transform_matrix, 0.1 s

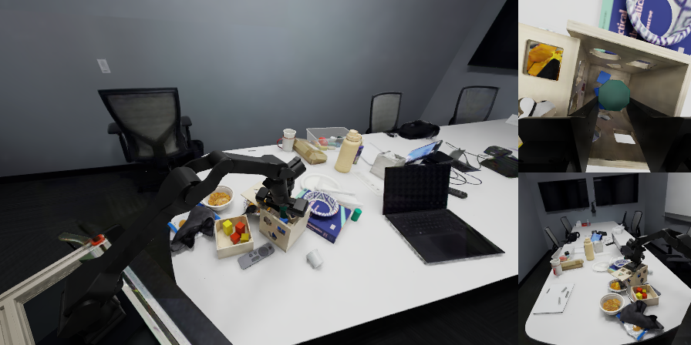R 530 -152 119, 26 -8 -96, 10 -99 11, 34. Camera 88 -341 643, 67 46 -59, 59 -81 3
matrix: 0.960 0.096 0.265 0.530 0.121 -0.989 -0.082 -0.152 0.254 0.111 -0.961 0.119; gripper: 0.034

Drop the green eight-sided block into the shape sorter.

gripper: 0.046
